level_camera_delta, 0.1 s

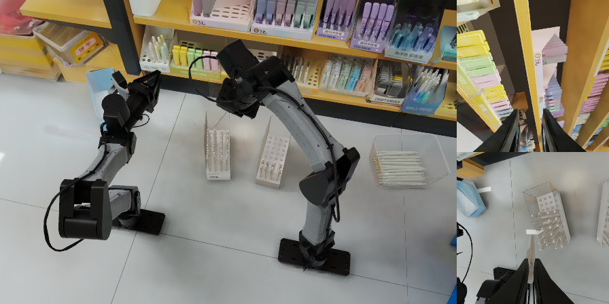R 3 774 630, -28 88 39, 89 39 -22, 7. L -205 810 770, 47 -12 87, 5 -99 -16, 23. Camera 1100, 0 84 54, 100 0 0

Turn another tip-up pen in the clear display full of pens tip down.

R509523492493509481493 L499500499500499500501
